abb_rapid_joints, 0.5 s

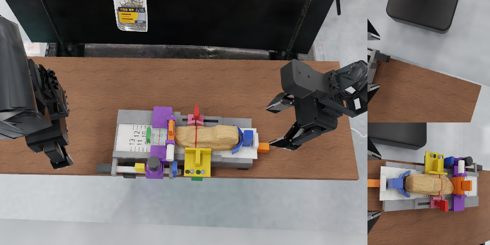R joints -61 -52 79 -87 -27 16 59, 482 -188 215, -2 58 -82, 100 4 0, 70. L joints -109 41 -121 -111 -100 -67 15, 402 207 260, 0 0 -100, 95 31 0, 60. Camera 144 -27 936, 42 2 -91, 5 -100 0
T_ROB_R: MoveAbsJ [-60.8,-52.5,79.0,-86.6,-27.5,16.0,58.9], vmax, fine, tool0;
T_ROB_R: g_MoveTo 69.6;
T_ROB_L: MoveAbsJ [-108.6,41.0,-121.2,-111.1,-100.4,-66.9,14.8], vmax, fine, tool0;
T_ROB_L: g_MoveTo 59.8;

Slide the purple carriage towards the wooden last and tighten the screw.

Stop;
